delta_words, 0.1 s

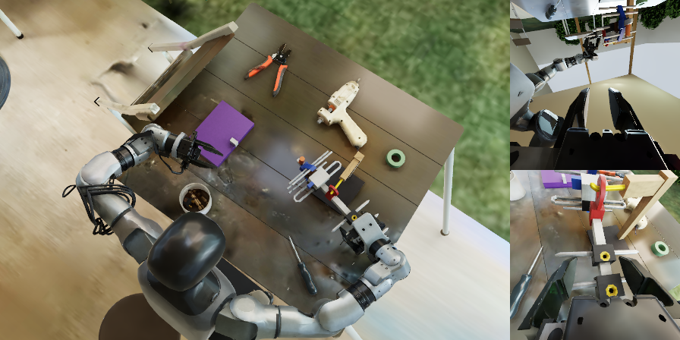R 242 1120 202, -38 63 68, 83 -10 55, 62. L -104 1034 343, 93 -1 -36, 36 -16 92, 28. Camera 1237, -1 96 29, 100 1 0

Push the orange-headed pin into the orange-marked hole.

R right 1 down 4 near 2 tipnear 1 open 1 L right 0 open 1
